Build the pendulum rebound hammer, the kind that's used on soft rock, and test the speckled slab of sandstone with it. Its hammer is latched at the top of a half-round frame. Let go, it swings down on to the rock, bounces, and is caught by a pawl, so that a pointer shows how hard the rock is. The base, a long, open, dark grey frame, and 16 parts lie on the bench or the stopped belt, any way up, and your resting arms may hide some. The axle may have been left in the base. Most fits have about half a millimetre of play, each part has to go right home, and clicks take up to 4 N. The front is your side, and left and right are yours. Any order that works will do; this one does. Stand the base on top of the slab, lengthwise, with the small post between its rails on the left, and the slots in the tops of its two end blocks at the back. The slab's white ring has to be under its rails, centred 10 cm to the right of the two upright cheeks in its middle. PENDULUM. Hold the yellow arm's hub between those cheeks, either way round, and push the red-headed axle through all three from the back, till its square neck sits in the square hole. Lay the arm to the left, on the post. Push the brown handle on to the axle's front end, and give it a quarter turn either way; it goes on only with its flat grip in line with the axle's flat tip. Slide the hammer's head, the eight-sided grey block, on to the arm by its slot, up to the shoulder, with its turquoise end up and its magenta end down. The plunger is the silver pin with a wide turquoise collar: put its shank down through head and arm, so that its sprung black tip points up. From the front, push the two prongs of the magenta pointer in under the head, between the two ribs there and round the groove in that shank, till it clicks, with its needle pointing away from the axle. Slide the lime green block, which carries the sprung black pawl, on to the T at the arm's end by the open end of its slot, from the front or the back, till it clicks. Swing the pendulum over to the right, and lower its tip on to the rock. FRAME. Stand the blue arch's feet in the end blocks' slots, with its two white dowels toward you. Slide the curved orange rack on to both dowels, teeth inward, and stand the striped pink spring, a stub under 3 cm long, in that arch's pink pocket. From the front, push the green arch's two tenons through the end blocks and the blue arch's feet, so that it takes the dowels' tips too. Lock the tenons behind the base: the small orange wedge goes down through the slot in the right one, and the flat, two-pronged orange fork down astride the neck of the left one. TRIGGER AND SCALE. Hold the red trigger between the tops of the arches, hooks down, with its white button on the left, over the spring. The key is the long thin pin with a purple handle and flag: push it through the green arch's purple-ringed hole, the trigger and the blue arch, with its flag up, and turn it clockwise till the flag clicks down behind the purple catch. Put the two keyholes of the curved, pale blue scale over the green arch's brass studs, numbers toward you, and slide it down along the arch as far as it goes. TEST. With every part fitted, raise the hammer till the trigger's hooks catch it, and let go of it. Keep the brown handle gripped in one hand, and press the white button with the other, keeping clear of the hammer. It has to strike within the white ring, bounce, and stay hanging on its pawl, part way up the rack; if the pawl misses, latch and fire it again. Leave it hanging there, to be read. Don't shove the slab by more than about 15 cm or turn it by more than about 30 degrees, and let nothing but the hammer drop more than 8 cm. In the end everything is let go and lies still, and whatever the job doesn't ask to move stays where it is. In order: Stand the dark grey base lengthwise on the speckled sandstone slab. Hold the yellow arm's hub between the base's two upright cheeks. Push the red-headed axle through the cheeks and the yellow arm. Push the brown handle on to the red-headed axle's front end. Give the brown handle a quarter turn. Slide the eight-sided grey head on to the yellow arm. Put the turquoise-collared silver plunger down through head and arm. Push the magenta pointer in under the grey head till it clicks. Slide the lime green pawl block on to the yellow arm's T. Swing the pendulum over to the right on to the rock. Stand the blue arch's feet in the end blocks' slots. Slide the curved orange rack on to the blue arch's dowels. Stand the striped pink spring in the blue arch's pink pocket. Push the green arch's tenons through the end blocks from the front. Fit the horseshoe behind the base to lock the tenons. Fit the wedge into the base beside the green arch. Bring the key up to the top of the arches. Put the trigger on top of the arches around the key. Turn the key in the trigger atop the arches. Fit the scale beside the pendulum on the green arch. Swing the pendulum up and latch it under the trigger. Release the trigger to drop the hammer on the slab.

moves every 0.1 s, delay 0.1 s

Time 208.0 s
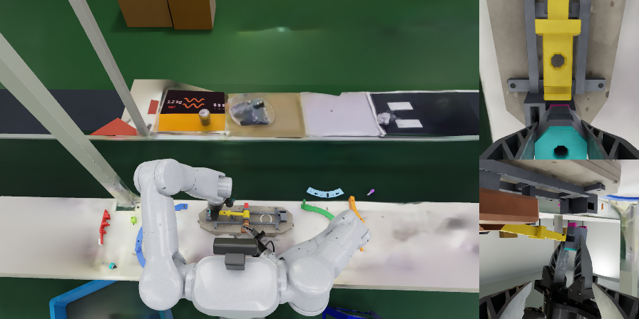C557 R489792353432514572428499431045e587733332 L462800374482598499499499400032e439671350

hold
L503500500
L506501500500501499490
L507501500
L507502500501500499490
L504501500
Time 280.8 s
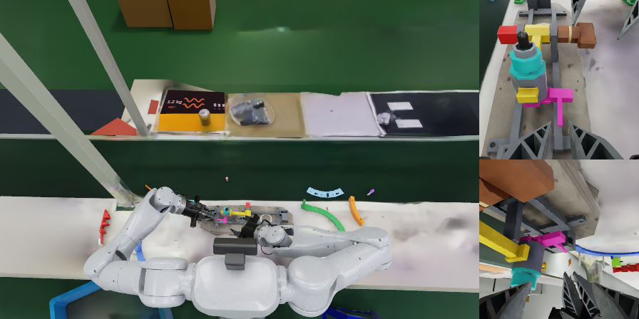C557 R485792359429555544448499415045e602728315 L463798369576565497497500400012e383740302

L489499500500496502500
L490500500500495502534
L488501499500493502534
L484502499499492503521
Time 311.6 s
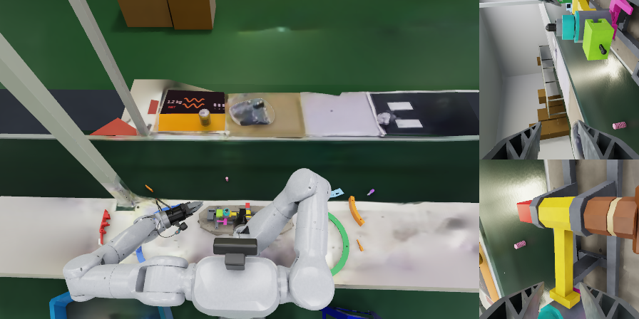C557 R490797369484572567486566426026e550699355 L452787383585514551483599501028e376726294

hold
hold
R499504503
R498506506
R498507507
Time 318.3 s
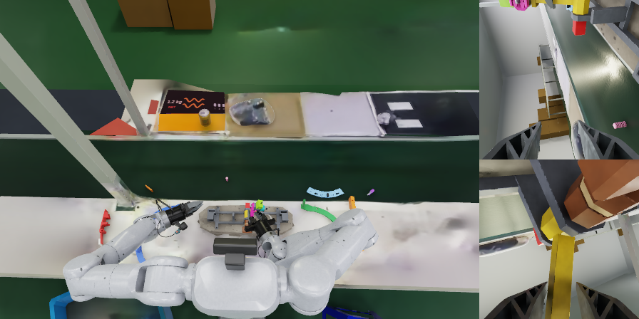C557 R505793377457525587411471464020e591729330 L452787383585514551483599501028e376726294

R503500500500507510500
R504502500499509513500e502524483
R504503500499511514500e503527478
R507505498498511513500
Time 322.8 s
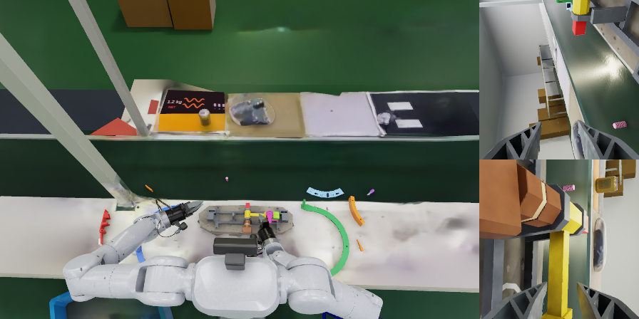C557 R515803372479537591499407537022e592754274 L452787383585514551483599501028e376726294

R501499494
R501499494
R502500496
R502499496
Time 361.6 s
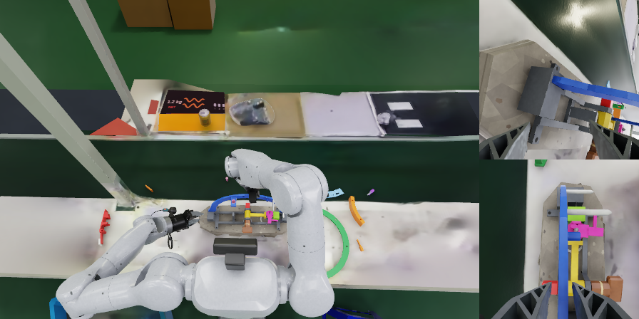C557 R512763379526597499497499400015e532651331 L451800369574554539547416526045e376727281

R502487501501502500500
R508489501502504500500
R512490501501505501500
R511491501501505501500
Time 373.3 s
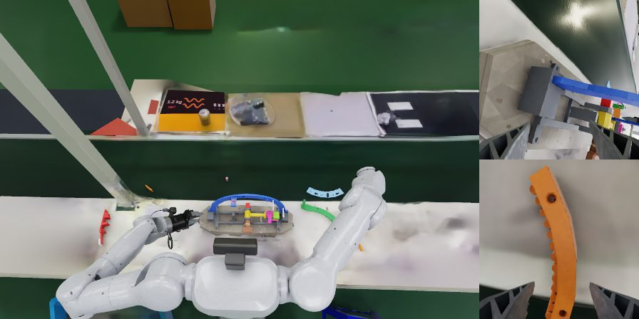C557 R630814387510600500401510492040e588699339 L451800369574554539547416526045e376727281

R499509501
R500508501
R499508501
R499506501
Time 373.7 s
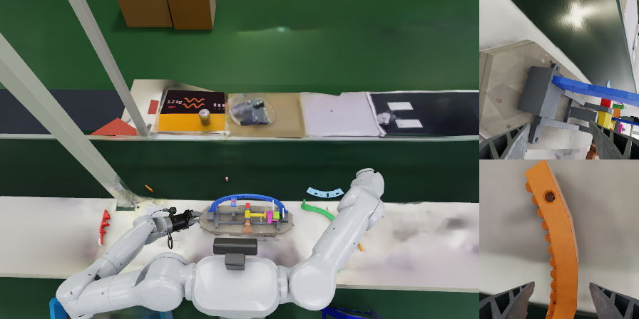C557 R631817387510600500401510492040e588703339 L451800369574554539547416526045e376727281

R499506501
R499505501
R499506501
R499505501
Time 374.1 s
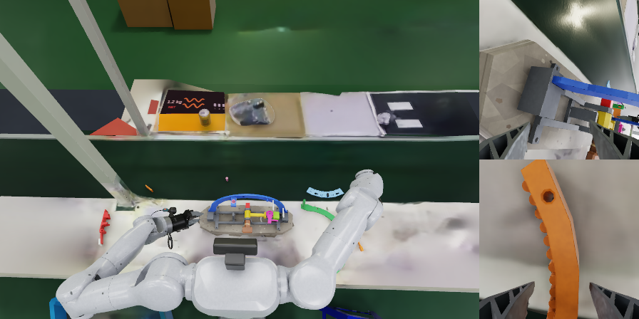C557 R631819387510600500401510492040e587705340 L451800369574554539547416526045e376727281

R499505501
R499505501
R499505501
R499505501
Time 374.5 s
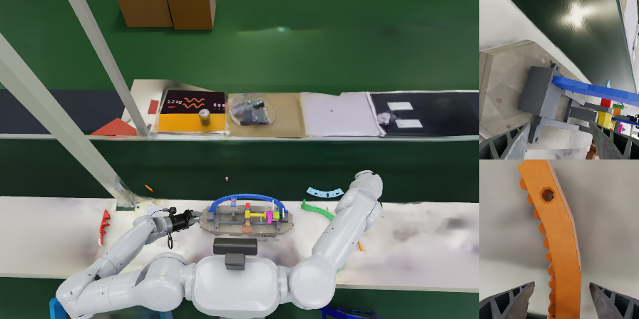C557 R631821387510600500401510492040e587707340 L451800369574554539547416526045e376727281

R498505501
R498505501
R499505501
R499504501
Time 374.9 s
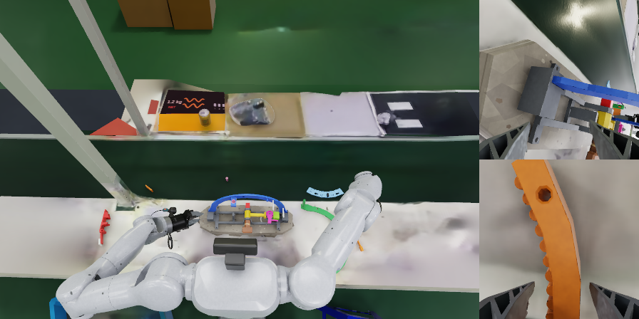C557 R631823387510600500401510492040e587709340 L451800369574554539547416526045e376727281

R499502501500499501460
R499500502500499501460
R500500501500500500474
R499500501500500500478
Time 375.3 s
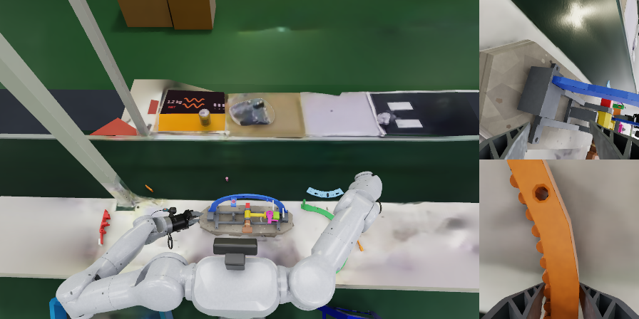C557 R631823387509600500401509492023e587710340 L451800369574554539547416526045e376727281

R499500501500500500478
R498500500500500500478
hold
hold
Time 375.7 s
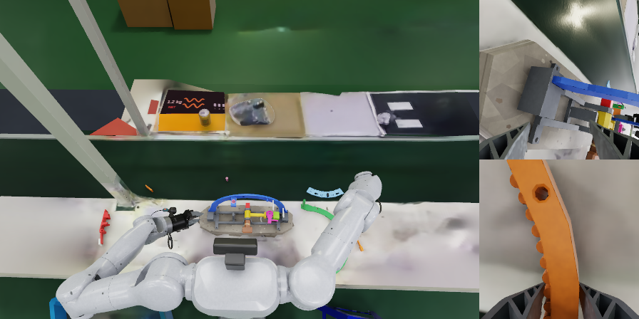C557 R631823387509600500401509492023e587709340 L451800369574554539547416526045e376727281

hold
hold
R500498500 L498495504502501502500
R500496500 L496491507504502504500
R501494501 L495488509505503505500
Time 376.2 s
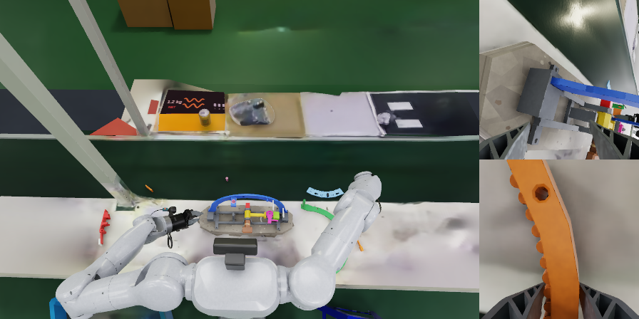C557 R630823387508600500401508492023e587709340 L450798370573555540550417524045e376726282

R503494500 L496491507504503504500
R502493498 L499491509504502502481
R500492496499500500490 L502490511504501501481
R499491496499501501490 L504490512505501501489
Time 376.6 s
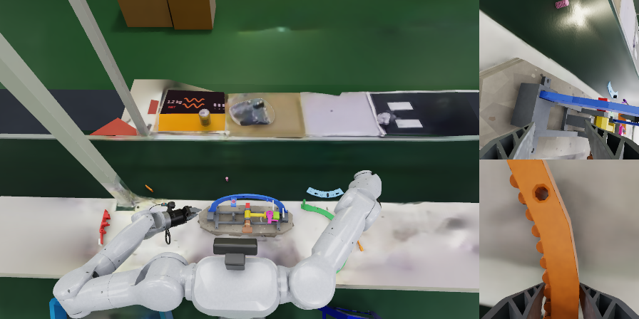C557 R629820387508600500401508491023e587706340 L449794374572556541553417518028e375724283

R500490497 L504490511505501501500
R500490496 L504490511505501500500
R500491496500500501490 L503490512505501500500
R499491496 L503490512505501500500
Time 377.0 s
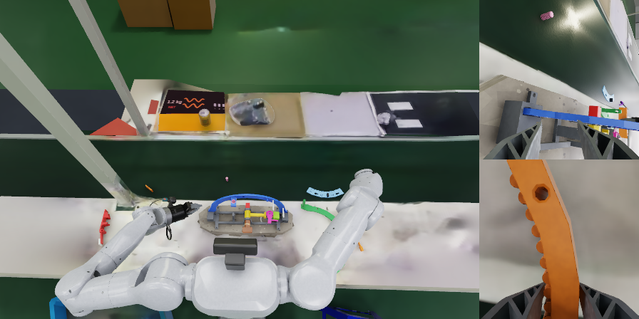C557 R627817386506600499401506492023e587702339 L451791378572553544555417511027e375726284

R501492497 L503491510505501500500
R497492496499501501490 L504491509504501500500
R494492493499501502490 L504490509504501500500
R492492492499501503490 L505489510505501499500
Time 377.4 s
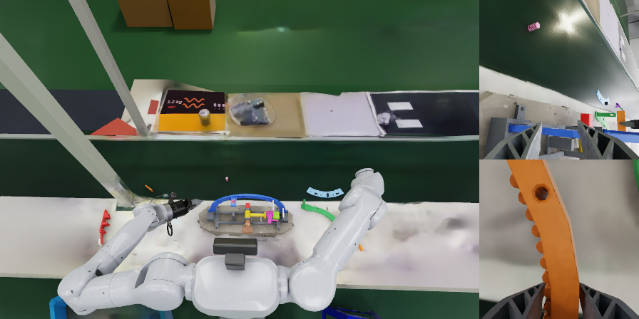C557 R625814385504600498400504492023e588698338 L452787382573551546555417505027e376728285

R493492492499502503490 L506488509504501499500
R492492492499502503490 L506489509504500499500
R492492491499501503490 L506488510505500499500
R492492491499501503490 L506489509504501499500
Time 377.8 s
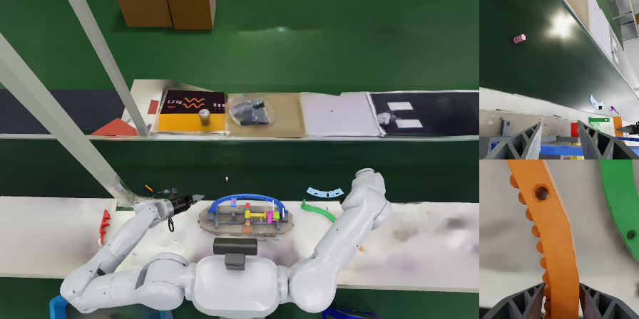C557 R621812382499600497400499494023e589694337 L454783386574547548554416500027e377730286

R493492492499501502490 L505488510504501499500
R492493492499501503490 L507489508504501499500
R491493493499502503490 L510490506504502499500
R491493492499502503490 L511490505503502498500
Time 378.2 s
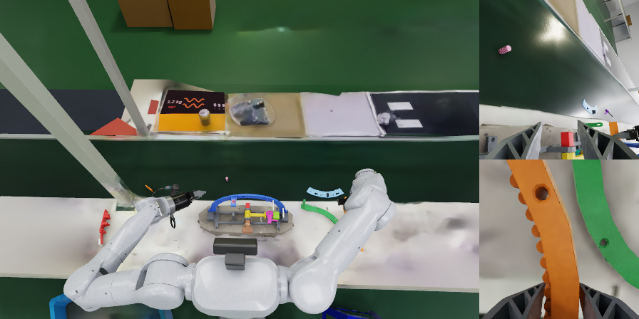C557 R616809379494600495400494495023e590690335 L457779389575544550553416494027e378733288

R490493492499501503490 L511490506503502498500
R490493492498501503490 L511490506503502498500
R490493492498501503490 L511490506503502499500
R491493493499501503490 L510490506503502499500
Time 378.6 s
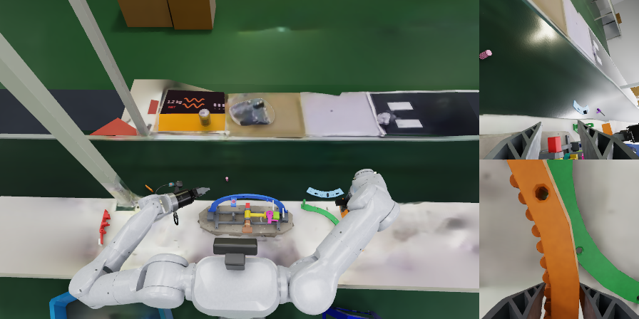C557 R611806376489599493401489496022e590687333 L461775391577540549551415489027e379736289

R491494493499501503490 L510491505503502498500
R490495494499502503490 L511492504503502498500
R489495495499502503490 L513492503503503498500
R489495496499502503490 L514491502503503498500
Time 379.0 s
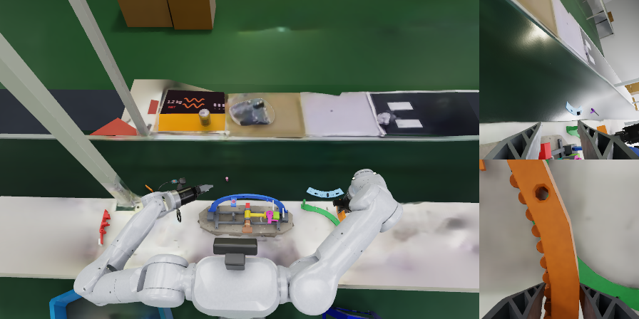C557 R606804374485599492401484498022e590684332 L465771393580536548549414484027e381739292

R488496496499502503490e495494502 L513492502502503498500
R488496496499501503490e494494503 L513492501502503499500
R489495496498500502490 L513492502503503499500
R488495498498501503490 L514492502503503498500
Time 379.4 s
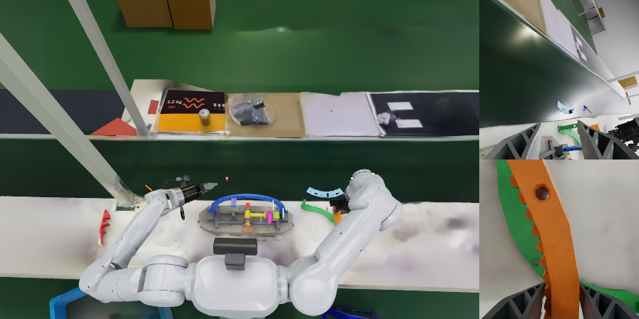C557 R601803373480598491402480501022e589682332 L470768394582533546547414479027e383742294

R488495497499501503490 L514492502502503498500
R488496497499501503490 L513492501502503499500
R488496497499502503490 L513492501503503499500
R488496497499502503490 L514492500503503499500
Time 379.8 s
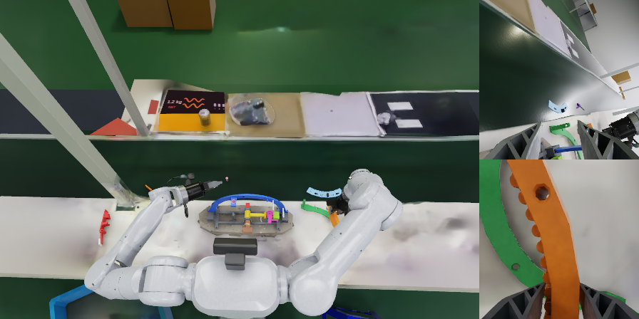C557 R596801371475596489403475503022e589680332 L476766394585530544544414474027e385745297

R488495496499501504490e494495503 L514492499502503498500
R488495496498501504490e493495504 L514492499502503498500
R491496496498501502490 L514492500503504499500
R489496496499502503490 L514491500503504499500
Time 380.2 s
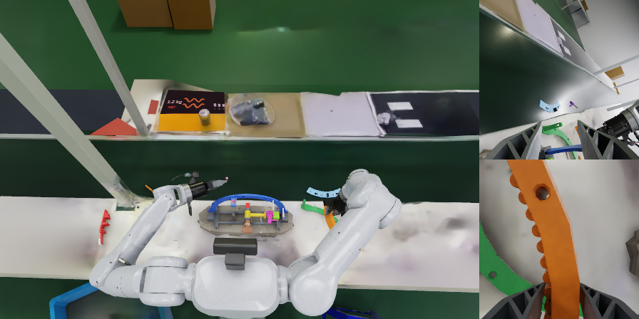C557 R590799370469594488405470505022e587679333 L481763394587527541541414470027e387748299

R489496496499502503490 L513491501502503499500
R493497495498502504490 L513492499502503499500
R495498494498502504490e496500503 L513493499503503499500e501499509
R497499493498502504490e496500504 L514492498503504499500e501498510
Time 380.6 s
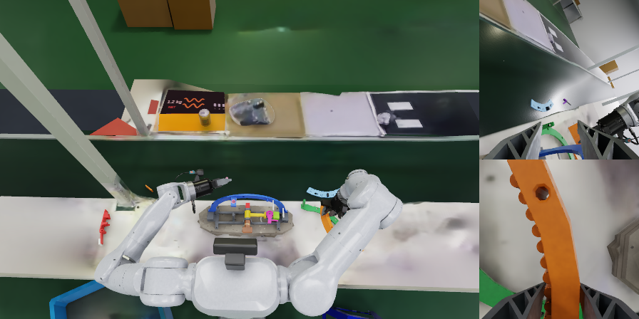C557 R586798369463592488407464509022e587678332 L486759394589524538538415465027e389749303

R498499492498502503490 L513493498503504500500
R498499492498502503490 L513492499503504499500
R496499492498502504490 L513492498502504499500
R496499492498502504490 L513492498502503499500
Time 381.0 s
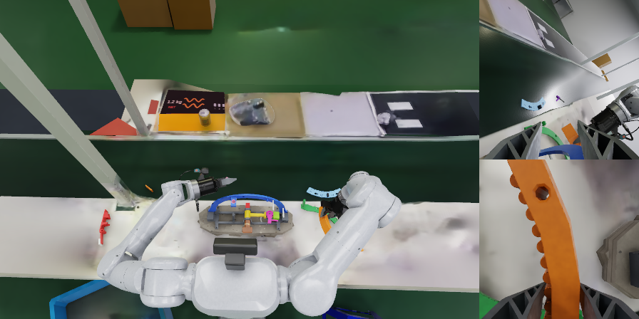C557 R584797366458590486409459512022e587678333 L491756393591523534536416460027e391749306

R497499492498502504490e497500503 L513492499503503499500
R495500492498503503490e495499504 L514492497503504500500e501497510
R495502491498502502490 L513492497503504500500e500495511
R492501491498502503490 L512492497503504500500
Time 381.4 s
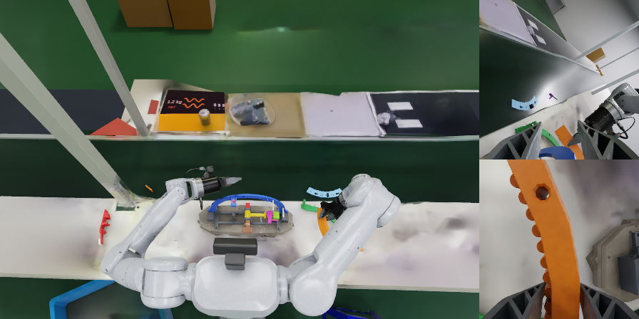C557 R581797363453587485412455516022e586678333 L497754392593521530533417455027e392750309

R492501491498502504490 L513492497503504500500
R492501491498502504490 L514492496503504499500
R492501490498503504490e498500502 L513492496503504499500
R491501490498503504490e497500503 L513493496502504500500e502496510
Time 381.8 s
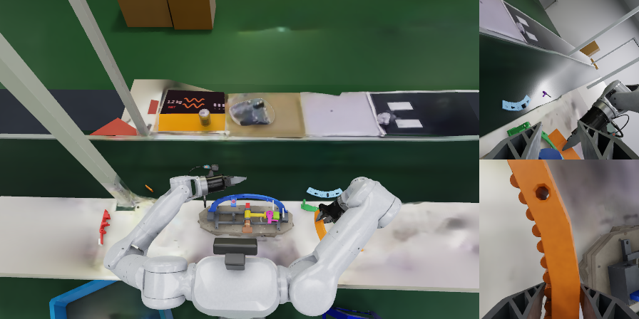C557 R577797361447583486416449520022e587679333 L502751391595519526530419450027e394750313

R493502490498502503490 L513492497503503500500e501495511
R491502492499502503490 L512493496503503500500
R489503491499502503490 L512493494503504500500
R488503490498502503490 L513493493503505500500
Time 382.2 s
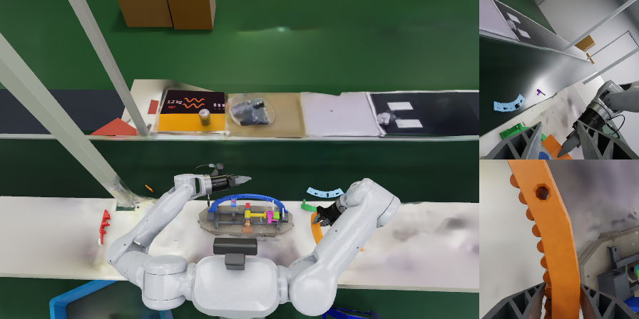C557 R573798357443581485419446523022e587679333 L506748389596519522528421446027e395749316

R488502492498502503490 L513493494503505500500
R488502492499502503490 L512493495503504500500e502494511
R488503491499502503490 L512493495503504500500e501492511
R488502491498502503490e497501503 L511494495503504501500
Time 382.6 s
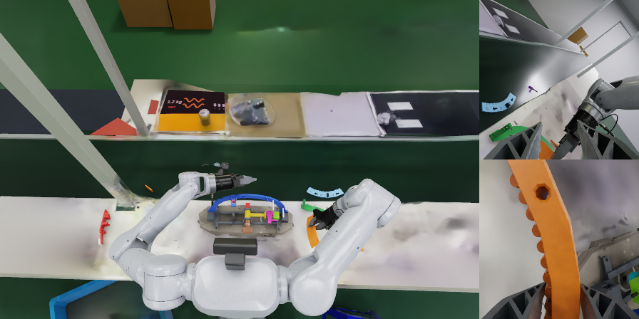C557 R568798354439578485422443526022e587679333 L512745387597518517525423441027e397749320

R488502493498502503490e497502504 L511494495503504501500
R489502491498501503490 L511494494503504501500
R488502491499502503490 L511495494503504501500
R487501492499503503490 L510495494504504501500e501493510
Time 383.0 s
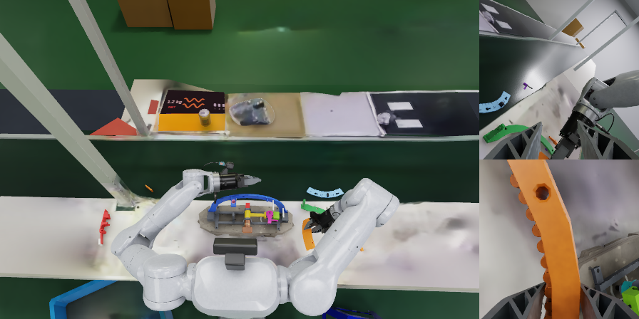C557 R563799352435575486425440529022e586679334 L516743385597519513523426436027e398747324

R487500492498502503490 L510496493503504501500e500491510
R487500493498502503490 L509497494503504501500
R487500493499502504490 L510496494503504501500
R487501492499502504490 L510495494503504501500
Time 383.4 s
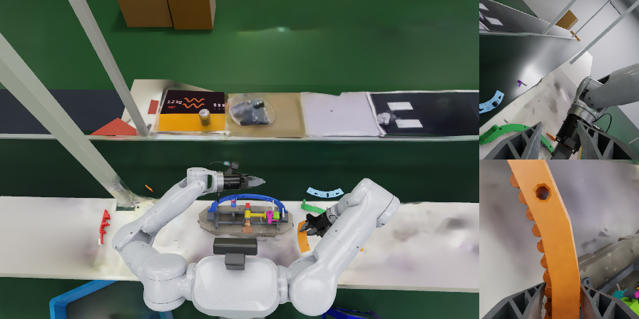C557 R558799349431571486429438532022e587680334 L520742382598520508520430432027e399745327

R488501493498503503490 L510495494503504501500
R487500493498503503490 L509497494503504501500e501491510
R487500492499502503490 L508498493503504501500e499489510
R487500492499502504490 L507499494503504502500
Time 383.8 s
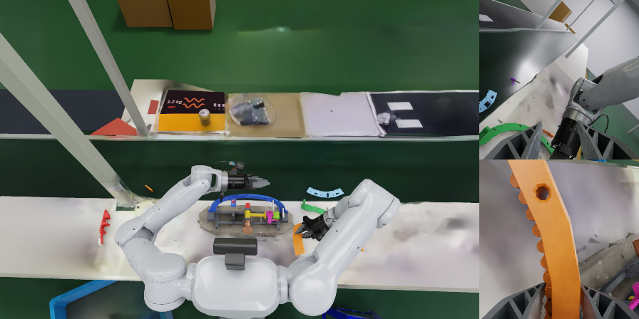C557 R552799347428568487433435536022e587680334 L523741380598521503517433428027e401744330

R486499492498503504490 L507498494504503502500
R486499493498503504490 L508498494503504502500
R487500492498502503490 L508498493503504502500
R487500493498503503490 L508497494503504502500e501490509
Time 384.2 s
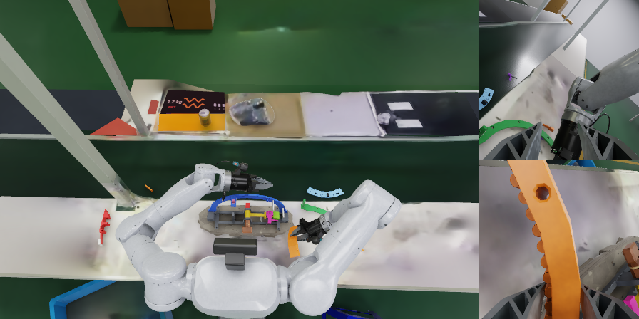C557 R547798344424564488437433540022e588681333 L526740378597524500516437424027e402742333

R487499493499503503490 L508498493503504501500e500488509
R487499493499503503490 L506499494503503502500
R487498493498503504490 L504501495503503503500
R486497494498503504490 L505500494504504502500
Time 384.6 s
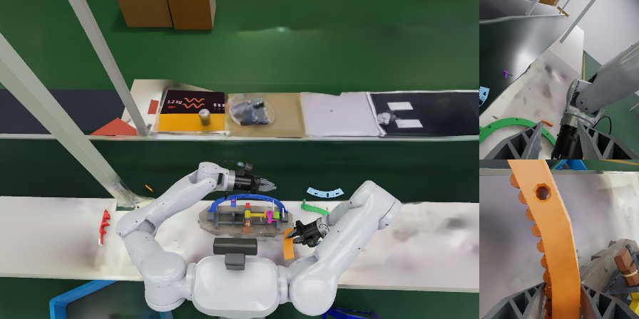C557 R542797342421560490442431543022e589682333 L529740375596527496514440421027e403739336

R486497494498503504490 L506500494503504502500
R486497493498503504490e507503494 L505501494503503502500e501489508
R486498493498503503490e508504494 L505500494503503502500e500487508
R486497494499503504490 L504500494503504503500
